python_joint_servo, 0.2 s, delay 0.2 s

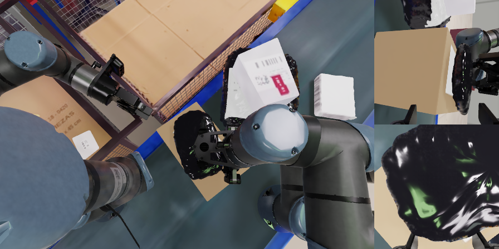R joints -3 -48 -138 -81 90 -4, 142 -91 584, 0 5 -100, 100 2 0, 67. L joints -59 -86 -127 -123 57 76, 258 136 598, -38 -86 -34, -14 -31 94, 75. Camera 75 -1 1147, 27 4 -96, 5 -100 -2
right.servo_j([-0.051, -0.837, -2.410, -1.411, 1.578, -0.068])
right.gripper.move(0.067)
left.servo_j([-1.033, -1.505, -2.219, -2.144, 1.003, 1.332])
left.gripper.move(0.075)

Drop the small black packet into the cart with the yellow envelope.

right.servo_j([-0.110, -0.971, -2.369, -1.319, 1.581, -0.124])
right.gripper.move(0.066)
left.servo_j([-1.043, -1.501, -2.230, -2.136, 0.994, 1.328])
